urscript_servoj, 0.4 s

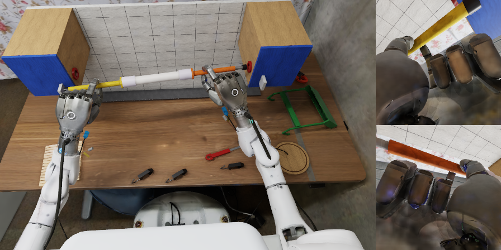R joints -61 -16 -4 -99 -85 19 -47, 571 -93 327, 86 50 -13, -22 13 -97, 11, tips -39 -156 236, -40 -176 238, -19 -147 138, 2 -150 134, 22 -156 126. L joints 76 33 0 -111 79 5 48, 528 240 329, 98 -12 -19, 20 9 98, 12, tips -67 158 222, -68 180 224, -35 155 128, -17 158 123, 1 165 116. Camera 19 -17 903, 52 -2 -85, -5 -100 0
servoj([-1.0581, -0.2720, -0.0693, -1.7245, -1.4792, 0.3269, -0.8143]) # right
rq_move(225) # right
set_thumb([-0.039, -0.156, 0.236]) # right
set_index([-0.040, -0.176, 0.238]) # right
set_middle([-0.019, -0.147, 0.138]) # right
set_ring([0.002, -0.150, 0.134]) # right
set_little([0.022, -0.156, 0.126]) # right
servoj([1.3310, 0.5692, -0.0086, -1.9380, 1.3809, 0.0816, 0.8299]) # left
rq_move(222) # left
set_thumb([-0.067, 0.158, 0.222]) # left
set_index([-0.068, 0.180, 0.224]) # left
set_middle([-0.035, 0.155, 0.128]) # left
set_ring([-0.017, 0.158, 0.123]) # left
set_little([0.001, 0.165, 0.116]) # left

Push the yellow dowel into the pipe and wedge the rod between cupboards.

servoj([-1.0603, -0.2812, -0.0527, -1.7241, -1.4686, 0.3333, -0.8169]) # right
rq_move(255) # right
set_thumb([-0.040, -0.155, 0.236]) # right
servoj([1.3196, 0.5582, 0.0126, -1.9423, 1.3973, 0.0921, 0.8173]) # left
rq_move(255) # left
set_thumb([-0.068, 0.157, 0.223]) # left
set_index([-0.068, 0.179, 0.224]) # left
